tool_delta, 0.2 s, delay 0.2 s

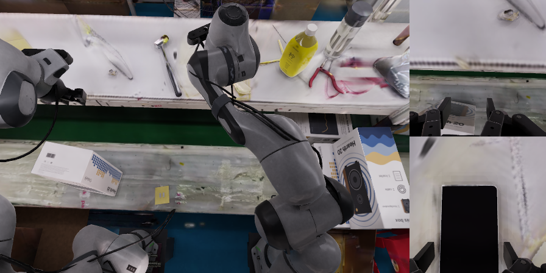R 16 735 550, -14 96 25, 87 0 49, 88. L -422 675 394, 1 97 25, 100 0 -3, 51. Camera 1204, 0 93 37, 100 0 0

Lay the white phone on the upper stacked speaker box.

R499500514500503500499 L500500500500500500499
